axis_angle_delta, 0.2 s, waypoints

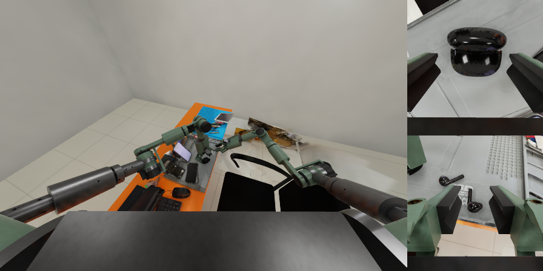R 647 -101 34, 12 75 -65, 99 -14 2, 31. L 550 -7 31, -12 -12 -98, -70 71 0, 70. Base. Camera 104 -1 753, 69 1 -73, 0 -100 -1

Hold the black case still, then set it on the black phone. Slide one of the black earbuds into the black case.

right position: 0.0 -0.1 -1.1; rotation: -0.97 -0.23 -0.02 0.1; gripper: 3.3
left position: -0.2 -0.2 -1.6; rotation: 0.03 -0.15 -0.99 0.5; gripper: 7.0
base: 0.0 0.0 0.0
